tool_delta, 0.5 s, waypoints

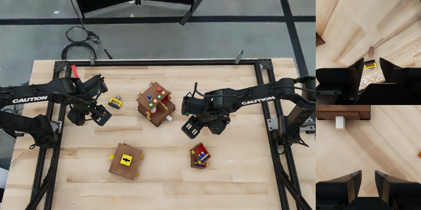R 141 961 377, -20 96 17, 68 1 74, 22. L -253 949 420, 17 97 16, -74 1 67, 38. Camera 1022, -1 91 42, 100 1 0

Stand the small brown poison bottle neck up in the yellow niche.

R500500500500500500501 L499502557498499503501
